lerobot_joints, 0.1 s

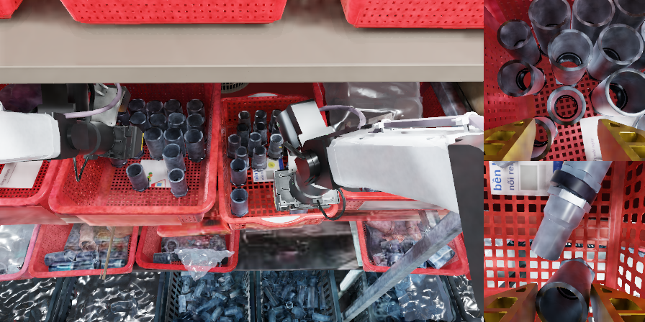R joints 19 109 61 -24 5 14, 369 -113 58, 31 3 -95, 9 -100 0, 35. L joints 4 118 68 -1 10 11, 498 232 81, 63 -13 -76, -20 -98 1, 44. Camera 52 -5 617, 58 -1 -81, -1 -100 0
{"right_j1.pos": 19.3, "right_j2.pos": 109.2, "right_j3.pos": 60.7, "right_j4.pos": -24.0, "right_j5.pos": 4.8, "right_j6.pos": 13.5, "right_grip.pos": 38, "left_j1.pos": 3.6, "left_j2.pos": 117.9, "left_j3.pos": 67.7, "left_j4.pos": -0.6, "left_j5.pos": 10.3, "left_j6.pos": 11.2, "left_grip.pos": 47}

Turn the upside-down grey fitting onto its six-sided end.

{"right_j1.pos": 19.4, "right_j2.pos": 109.5, "right_j3.pos": 60.2, "right_j4.pos": -23.0, "right_j5.pos": 5.0, "right_j6.pos": 14.2, "right_grip.pos": 0, "left_j1.pos": 3.6, "left_j2.pos": 117.9, "left_j3.pos": 67.7, "left_j4.pos": -0.6, "left_j5.pos": 10.3, "left_j6.pos": 11.2, "left_grip.pos": 47}
